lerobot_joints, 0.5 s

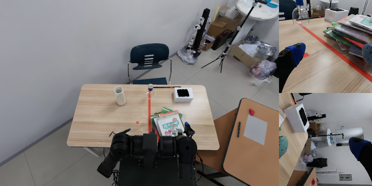R joints -67 1 19 127 -61 -21 17, 175 -212 257, 99 -1 -10, 10 -18 98, 94. L joints 27 -27 19 66 1 -21 -65, 166 112 114, 76 -65 5, -65 -76 8, 89. Camera -174 41 1218, 53 3 -85, 3 -100 -2
{"right_j1.pos": -67.3, "right_j2.pos": 1.2, "right_j3.pos": 18.7, "right_j4.pos": 127.2, "right_j5.pos": -61.4, "right_j6.pos": -20.8, "right_j7.pos": 17.4, "right_grip.pos": 100, "left_j1.pos": 26.9, "left_j2.pos": -27.1, "left_j3.pos": 18.5, "left_j4.pos": 66.1, "left_j5.pos": 1.0, "left_j6.pos": -21.1, "left_j7.pos": -65.2, "left_grip.pos": 95}

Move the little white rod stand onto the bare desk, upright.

{"right_j1.pos": -70.9, "right_j2.pos": 2.7, "right_j3.pos": 9.7, "right_j4.pos": 130.2, "right_j5.pos": -49.1, "right_j6.pos": -13.8, "right_j7.pos": 6.8, "right_grip.pos": 94, "left_j1.pos": 36.5, "left_j2.pos": -25.6, "left_j3.pos": 14.9, "left_j4.pos": 84.2, "left_j5.pos": -19.2, "left_j6.pos": -31.4, "left_j7.pos": -37.2, "left_grip.pos": 81}
